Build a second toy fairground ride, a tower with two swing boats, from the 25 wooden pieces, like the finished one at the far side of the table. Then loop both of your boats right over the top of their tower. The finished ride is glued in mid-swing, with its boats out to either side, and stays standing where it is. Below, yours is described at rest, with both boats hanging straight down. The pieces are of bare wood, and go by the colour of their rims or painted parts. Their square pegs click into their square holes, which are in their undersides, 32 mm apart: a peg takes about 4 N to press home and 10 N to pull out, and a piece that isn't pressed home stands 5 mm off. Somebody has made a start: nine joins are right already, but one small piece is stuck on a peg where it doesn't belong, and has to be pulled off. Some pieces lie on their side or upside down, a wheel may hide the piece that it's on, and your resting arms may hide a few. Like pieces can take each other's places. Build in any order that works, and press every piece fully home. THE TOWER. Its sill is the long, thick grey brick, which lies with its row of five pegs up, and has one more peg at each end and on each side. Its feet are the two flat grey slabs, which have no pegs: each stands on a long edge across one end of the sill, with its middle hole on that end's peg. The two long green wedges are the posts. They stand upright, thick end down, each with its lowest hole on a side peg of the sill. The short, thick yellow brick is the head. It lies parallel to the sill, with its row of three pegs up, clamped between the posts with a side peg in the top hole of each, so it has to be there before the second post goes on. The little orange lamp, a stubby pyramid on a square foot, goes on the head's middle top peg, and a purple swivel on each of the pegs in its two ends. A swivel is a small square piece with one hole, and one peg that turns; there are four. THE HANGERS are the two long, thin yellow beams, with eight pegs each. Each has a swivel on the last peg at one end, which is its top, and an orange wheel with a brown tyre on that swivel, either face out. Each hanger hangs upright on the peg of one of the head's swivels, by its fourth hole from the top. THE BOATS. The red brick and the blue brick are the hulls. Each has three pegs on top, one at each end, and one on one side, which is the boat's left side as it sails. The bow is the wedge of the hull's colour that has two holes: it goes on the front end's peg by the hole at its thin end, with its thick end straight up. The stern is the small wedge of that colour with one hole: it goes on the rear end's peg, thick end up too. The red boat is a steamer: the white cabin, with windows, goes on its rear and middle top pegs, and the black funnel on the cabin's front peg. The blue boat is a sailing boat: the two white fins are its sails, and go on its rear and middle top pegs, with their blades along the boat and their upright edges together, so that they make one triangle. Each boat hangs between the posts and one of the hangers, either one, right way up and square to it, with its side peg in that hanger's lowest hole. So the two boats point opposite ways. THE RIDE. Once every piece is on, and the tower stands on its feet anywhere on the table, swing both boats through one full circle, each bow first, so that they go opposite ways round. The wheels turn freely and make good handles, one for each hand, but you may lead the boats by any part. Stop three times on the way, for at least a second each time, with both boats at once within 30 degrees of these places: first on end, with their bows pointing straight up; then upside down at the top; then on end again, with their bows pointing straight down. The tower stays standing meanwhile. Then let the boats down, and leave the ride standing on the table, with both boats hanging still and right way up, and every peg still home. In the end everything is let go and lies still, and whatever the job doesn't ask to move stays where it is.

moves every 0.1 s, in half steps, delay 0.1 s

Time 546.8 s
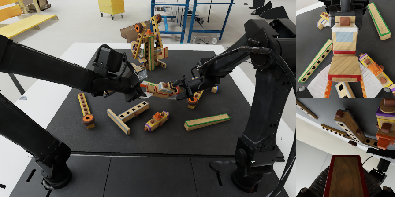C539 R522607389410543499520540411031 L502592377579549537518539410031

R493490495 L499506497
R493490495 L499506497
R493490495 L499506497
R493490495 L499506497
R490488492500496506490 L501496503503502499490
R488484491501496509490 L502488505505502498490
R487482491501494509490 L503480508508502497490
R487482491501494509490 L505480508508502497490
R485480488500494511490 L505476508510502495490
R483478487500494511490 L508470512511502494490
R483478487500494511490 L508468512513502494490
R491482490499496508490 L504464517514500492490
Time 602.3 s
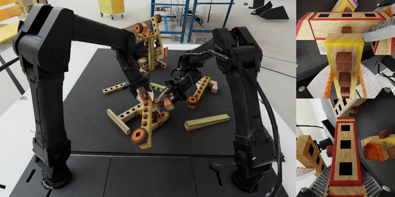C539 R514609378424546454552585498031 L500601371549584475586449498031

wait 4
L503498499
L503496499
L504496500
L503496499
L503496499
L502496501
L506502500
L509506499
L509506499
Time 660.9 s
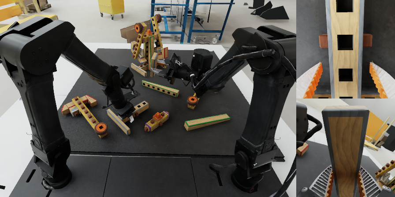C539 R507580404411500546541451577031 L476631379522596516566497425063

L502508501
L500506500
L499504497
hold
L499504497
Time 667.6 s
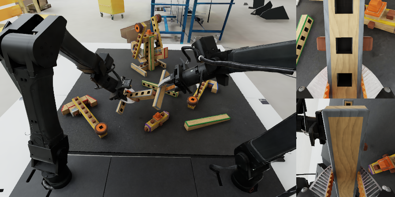C539 R514588376424560527565574517031 L484614392575566505476535409031

R494506504495498496490 L513472505510510485490
R497506503 L511472504509510487490
R498504499 L511470504509508487490
L510470506508508486490
L510470506508508486490
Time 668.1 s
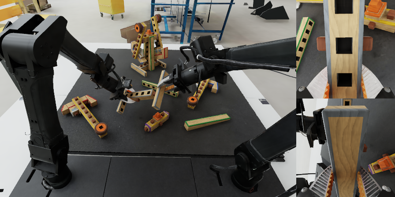C539 R513588377425561525566574516031 L485614392576565505475536410031

L511470504508508486490
L510470506508508486490
L510470506508508486490
L510470506508508486490
L510472506508508486490
L510472506508508486490
L509474505507506488490
L508474507508506490490
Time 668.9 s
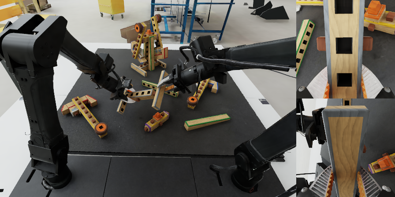C539 R513588377425562525566574516031 L485614392577564504474537411031

L508476507508506490490
L506476507508506490490
L505476508506504490490
L506476507506504490490
L506476507506504490490
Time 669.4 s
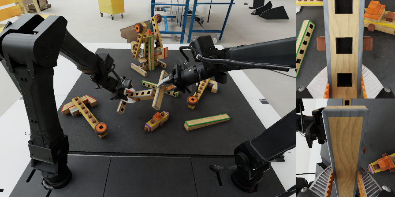C539 R513588377425562525566573516031 L485614392577564504474538411032

L506476507506504490490
L505476508506504490490
L505476508506504490490
L505478508505504491490
L505480508507504492490
L505480508507502494490
L505480508507502494490
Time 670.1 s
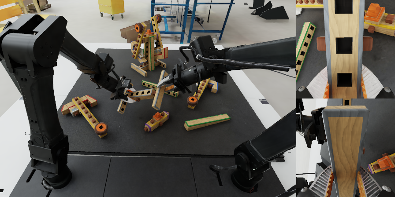C539 R513588377425562525566573516031 L485613392578562504474538411032

L503480508505502493490
L503482508505502493490
L503482508505502493490
L503482508505502493490
L503482508505502493490
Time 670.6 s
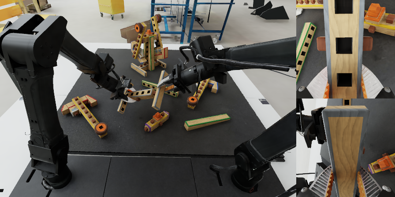C539 R513588377425562525566573516031 L485613392578562504474539412032

L503482508505502493490
L503482508504502495490
L503484508505502498490
L502488507
L502488507
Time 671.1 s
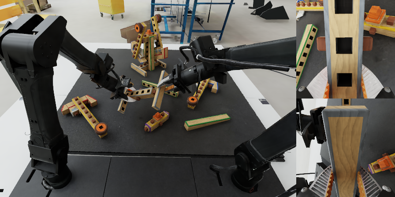C539 R513588377425562525566573516031 L486612392579561504474539412032

L502488505
L502488507
L502488505
L502488507
L502490505
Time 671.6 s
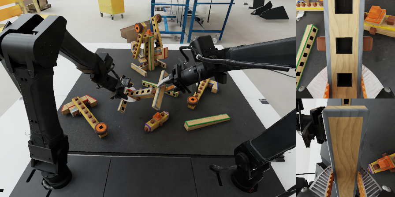C539 R513588377425562525566573516031 L486612392579561504474540412032

L502490505
L502490505
L502490505
L502490505
L502490505
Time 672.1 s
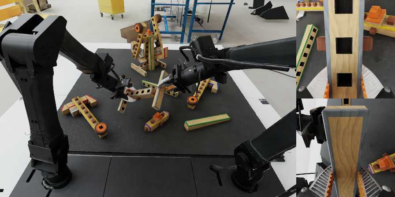C539 R513588377425562525566573516031 L486612392579561504474540412032

L500492504
L501494503
L501496498
hold
hold
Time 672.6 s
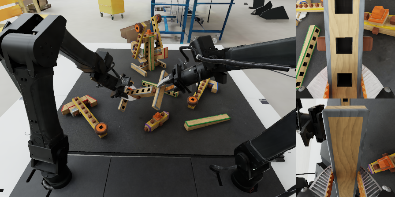C539 R513588377425562525566573516031 L486611393580560505474541413032

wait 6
R497504503
R493508506499500502490
R490512509500498504490
R489510513
R489502511504498506490
R488502508504498506490
R486502509505496508490
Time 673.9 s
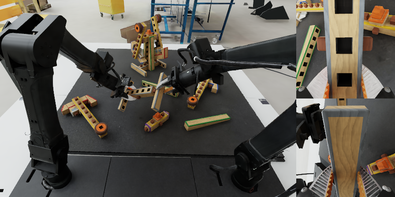C539 R513591378426563523566573515031 L486611393580560505474541413032

R486502508503496508490
R490500505503498508490
R494496500502498507490
R494494498502498507490
R494496498502498507490
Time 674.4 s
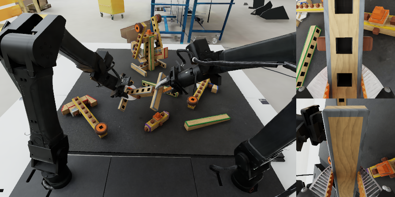C539 R512592379425562524566573516031 L486611393580560505474542413032

R494496498502498507490
R494496498502498505490
R495496496500498504490
R495498496500498506490
R495498496500498506490
R495496496500498504490
R495496496500498504490
R495496496500498506490
R495496496500498506490
R495498496
R495498496
R495498496500498504490
R495496496
R495496496500498506490
R497496497500498506490
R497496497
R495498496
R495496496
R497496497
R497496497
R495496496
R495498496
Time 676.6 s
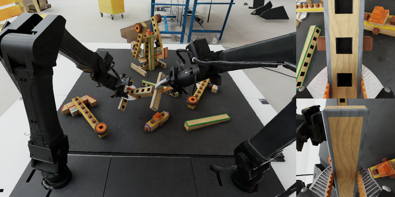C539 R511592379425562524566573517031 L486611393580560505474542413032

R497498497
R495496496
R495496496
R495498496
R497498497
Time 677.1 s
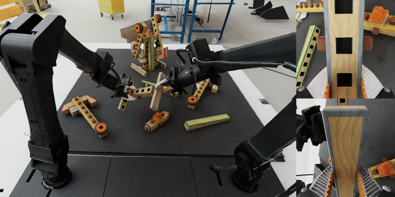C539 R511592379425562524566573517031 L486611393580560505474542413032

R497496497
R495496496
R495496496
R497498497
R495496496500498504490
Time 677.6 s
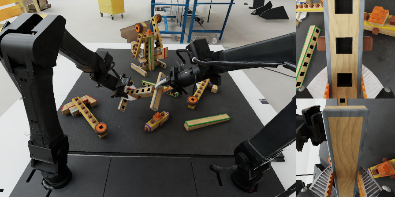C539 R511592379425562524566573517031 L486611393580560505474542413032

R496494494502498505490
R496494494502498505490
R496494494502498505490
R497494497502498505490
R497494497502498505490
R497494497502498505490
R497494497500498504490
R495494496500498504490
R497494497500498504490
R497494497500498504490
R497494497
R497494497500498504490
R495494496502498505490
R497494497
R498496495
R498496495
R498496495
R498496495
R498496495
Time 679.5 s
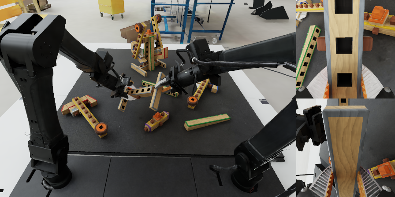C539 R511592379425561524565574518031 L486611393580560505474542413032

R498496495
R500498496
hold
hold
hold
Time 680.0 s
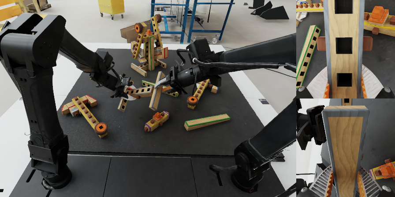C539 R511591379423559524564575519031 L486611393580560505474542413032

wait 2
R500504500 L502498501499500497490
R499504502 L505496498500502496490
R499506504 L508492497
R497506507 L508490495500504494490
R497506507 L508492497500502494490
R497506507 L505492498
R498506506 L505494498
R498508506 L505494498
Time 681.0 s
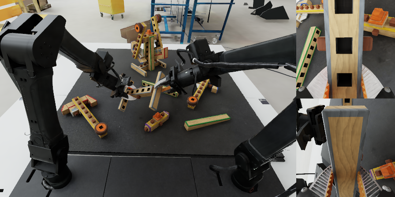C539 R510591379423559524563575520031 L486610393580559504474542413032

R498508506 L505494498
R498508506 L504494500
R500508506 L504494500
R500508506 L503496499
R500508506 L503496499
R500508506 L503496499
R500508506 L503496499
R502508505 L503496499
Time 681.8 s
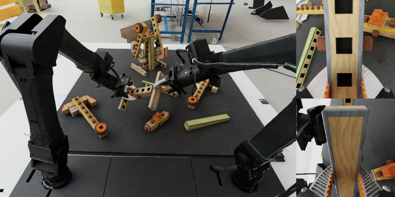C539 R510591379423559524563575520031 L486610393581559504474542413032

R503506503 L503496499
R505504504 L503494499
R505504504 L503496499
R505504504 L503496499
R505504504 L503494499
R505504504 L504494500
R505504504 L504494501
R503504503 L504494501
R503502503 L504494501
R503502503 L504494501
R503502503 L504494501
R503502503 L504494500
R503502503 L504494500
R499502504 L510486495500504494490
R493500506503502499490 L516480491501506492490
R491500507 L521474489500508489490
R492498505 L521474489501508487490
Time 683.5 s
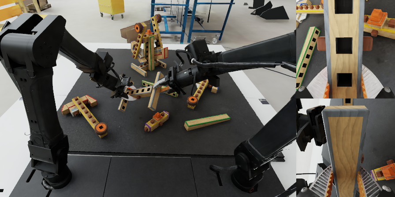C539 R509591379422559523563576519031 L486611392580559504474541412032

R489498506 L525470486501510487490
R486496508504498501490 L528466483499512485490
R484496507 L531462482500512483490
R484496507506498502490 L536458479501514481490
R484494507506498502490 L538456478502514479490
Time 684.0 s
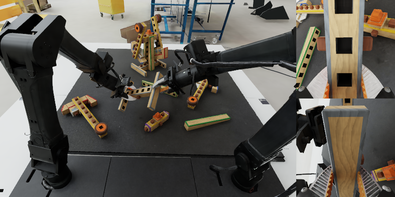C539 R509592379423559523563576518031 L486610392581559504474541412032

R484494507506498502490 L536456478502514479490
R484494507506498502490 L536456478499514480490
R486494508506498502490 L536456478502516479490
R487494506507498503490 L536456478500516478490
R487494506507498503490 L539456476500516478490
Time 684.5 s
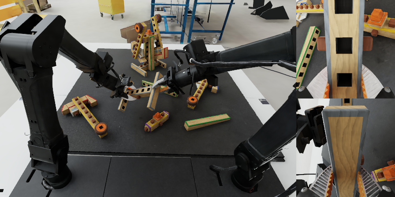C539 R509592380423559522563575518031 L486610392580559504474541412032

R487492506507498503490 L539456476500516478490
R487492506507498503490 L538456478500516478490
R487494506507498503490 L538456478500516478490
R489492502506498502490 L527470485501512485490
R491492501 L519480490501508492490
R492492499504498501490 L511486494501506496490
R492492499 L511488494501506496490
R493492497 L507492498503504499490
R493492495 L502498501504502501490
R493490495501498503490 L499502504503500503490
R494492493 L496506505504500506490
R495490492 L492510505503498510490
R497490492 L488514508504496512490
R497490490 L486518509504496512490
R497490490 L486518509504496512490
R497490490 L486518509504496512490
R497490490 L486518509504496512490
R497490490 L486518508504496512490
R497490490 L488516508504496512490
R497490490 L489516506504496512490
R497490490 L488516508502496511490
R497492490 L488516508502496511490
R497492492 L488518508502496511490
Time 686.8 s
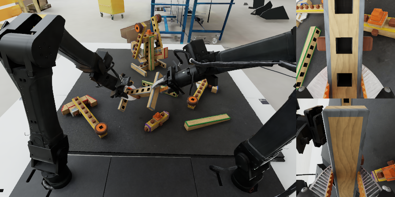C539 R509592380423560523564575518031 L486610393580560505474541413032

R497494492 L488520508502496511490
R497494492 L489520506502496511490
R497494492 L489520506502496511490
R497494492 L489520506502496511490
R497494492 L488520508502496511490
R497494492 L488520508502496511490
R496494494 L489520506502496511490
R496494494 L488520508502496511490
R496494494 L488518508502496511490
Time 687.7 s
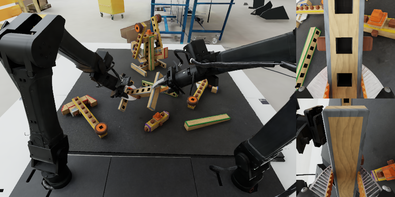C539 R509592379423560523564575518031 L486610392580560504474542413032

R496494494 L488518508502496511490
R496494494 L488518508502496511490
R496494494 L488518508502496511490
R495494496 L488518508502496511490
R495496496497496503534 L494510504500498504490
R495496496497496503534 L500500500500500500490
R496496499499498502522 L503496499
R503506508 L509488493497504490490
R529500509498508493500 L512486492496504488490
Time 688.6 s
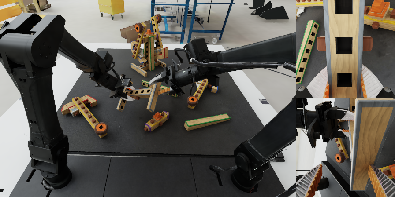C539 R507589377420556520560578520063 L485612394576564507473542413032

R550492509497510490500 L512484490496506488490
R562492507488520482500 L512484490496506488490
R563498509479528477500 L514484491497506486490
R550510510472532472500 L497462501497496490490
R546522514469536469500 L478440513497488492490
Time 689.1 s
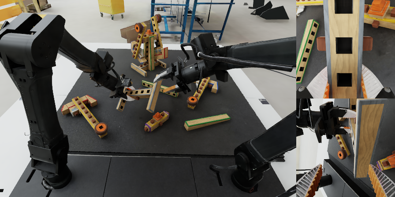C539 R512584374421559520561578514063 L484612394576565508473542413032

R544530519471538470500 L471428519498484495490
R544530519474538468500 L462410522498478495490
R544528519474540467500 L461400524500476496490
R541524520478538468500 L465406519498478495490
R540524518478538468500 L462406515498476495490
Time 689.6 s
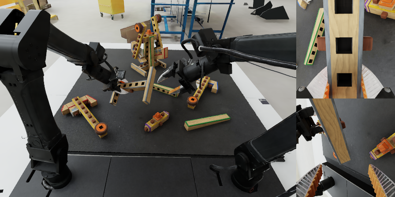C539 R516585374431569521569572492063 L476603398571568519482543412032

R544526515479540466500 L460406510496474494490
R544524515481538467500 L464412505496476494490
R546524515481540467500 L461406502498476495490
R549524517481542465500 L458404499500474496490
R547524516483540466500 L460410498498476493490
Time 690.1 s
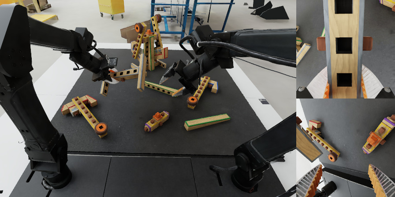C539 R519586372441578521573562473063 L466591400563571530494543410032

R550526515484540464500 L458408492500474494490
R552532516482542463500 L457406488500474494490
R552532516484540464500 L463412486500476494490
R554540516483542459500 L480428490501484492490
R558548516481546454500 L498450495500492489490
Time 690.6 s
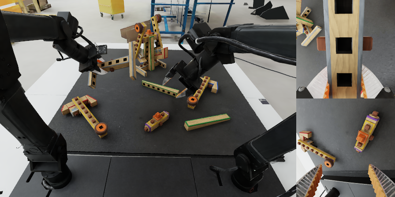C539 R523587371453585521573552455063 L455579398554574542508545411032

R563556516480550452500 L510466497499498487490
R566562517480552447500 L511468500501498487490
R571568517482552446500 L512466502502500488490
R573570517485552445500 L511466504503500486490
R575576518488552442500 L514466503503502486490
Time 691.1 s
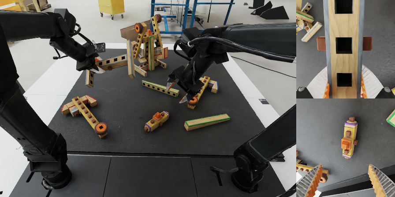C539 R527593371472594519568533434063 L454578397552575542510543410032

R577580517489552440500 L513464505505502487490
R579588513490550436500 L513464505505502487490
R584590511493550435500 L513464505505502487490
R588592504496546432500 L513464505505502487490
R592592501499544431500 L513464505505502487490
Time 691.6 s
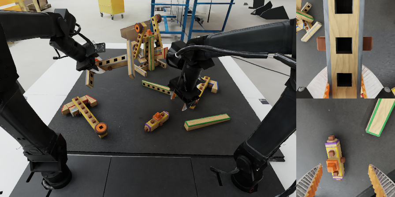C539 R532605372497599515554515417063 L454578397552575542510543410032

R583570502501534442500 L514466503505502487490
R580558505504530444500 L515474501502502488490
R576550508508526445500 L511484498502502490490
R573554505508524445500 L511486498501502492490
R569546505506520451500 L510488497503504493490
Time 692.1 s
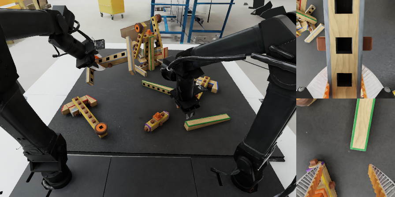C539 R539615370519598512541503409064 L454576398553573543512544411032

R566538506509516454500 L510488497503504493490
R564532507508514456500 L510488497503504493490
R564532505508512456500 L510488497502504494490
R563532503506510457500 L510488497502504494490
R563530503506510457500 L510488497502504494490
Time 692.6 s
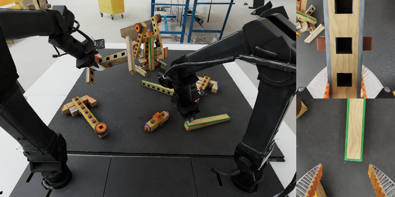C539 R542620369529595512533502406064 L454576398553573543512543411032

R563530503506508457500 L510488497502504494490
R561528502506508457500 L509488499502504494490
R559522503504506461500 L509488499502504494490
R554516504504504463500 L509490499502502494490
R552512505502502467500 L507492498
